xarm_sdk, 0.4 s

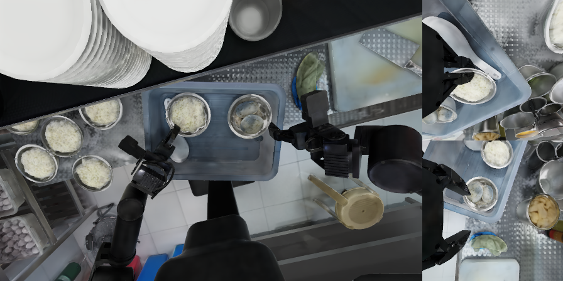R 230 -305 189, 19 2 -98, 9 -100 -1, 99. L 278 87 71, 41 -32 -85, 46 -73 50, 11. Camera 364 -81 805, -23 6 -97, -25 -97 0
right.set_servo_cartesian([230.2, -305.3, 189.1, -179.7, -11.0, 4.8])
right.set_gripper_position(814)
left.set_servo_cartesian([278.2, 87.2, 71.2, 149.6, -8.5, 37.4])
left.set_gripper_position(88)

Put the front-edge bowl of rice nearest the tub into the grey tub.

right.set_gripper_position(809)
left.set_servo_cartesian([276.7, 85.2, 69.2, 149.7, -8.4, 37.3])
left.set_gripper_position(212)
